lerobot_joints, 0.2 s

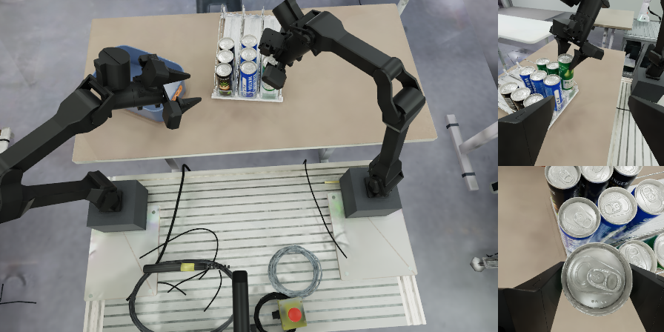R joints 39 108 99 -52 -9 -27, 347 -94 171, 27 42 -86, 91 -39 10, 48. L joints -44 60 55 -19 23 8, 202 120 283, 33 -87 -37, -93 -37 2, 72. Camera -251 4 929, 35 -2 -94, -6 -100 0
{"right_j1.pos": 38.9, "right_j2.pos": 108.1, "right_j3.pos": 99.1, "right_j4.pos": -51.9, "right_j5.pos": -9.4, "right_j6.pos": -26.9, "right_grip.pos": 55, "left_j1.pos": -44.4, "left_j2.pos": 60.4, "left_j3.pos": 55.3, "left_j4.pos": -18.6, "left_j5.pos": 22.8, "left_j6.pos": 8.5, "left_grip.pos": 84}

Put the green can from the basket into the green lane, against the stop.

{"right_j1.pos": 38.5, "right_j2.pos": 107.9, "right_j3.pos": 95.7, "right_j4.pos": -47.7, "right_j5.pos": -8.8, "right_j6.pos": -27.2, "right_grip.pos": 4, "left_j1.pos": -44.4, "left_j2.pos": 60.4, "left_j3.pos": 55.3, "left_j4.pos": -18.6, "left_j5.pos": 22.8, "left_j6.pos": 8.5, "left_grip.pos": 84}
